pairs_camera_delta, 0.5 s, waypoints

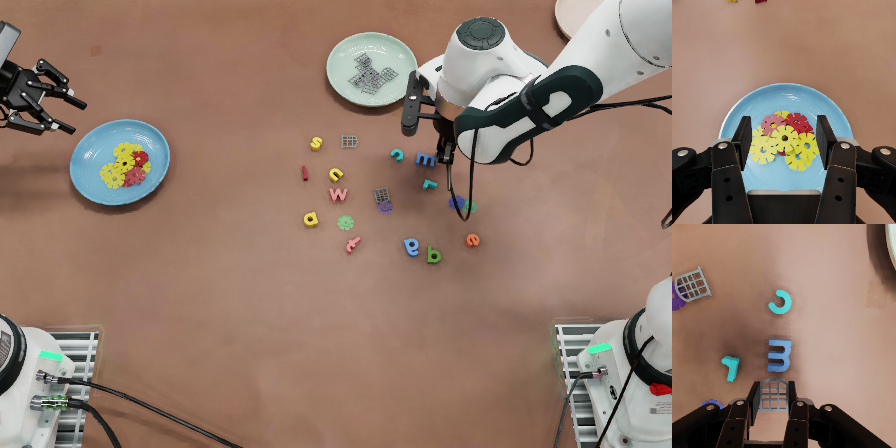R 212 -140 1204, -1 39 92, 19 -90 39, 30. L -476 -195 1099, 77 40 50, -20 89 -41, 53. Camera 1083, 0 -42 -91

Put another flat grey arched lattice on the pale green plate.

R: position x=-69 y=-153 z=+32 rotation rx=+0.5 ry=-2.2 rz=-3.2 grip=-30 | L: position x=+0 y=+0 z=+0 grip=+1
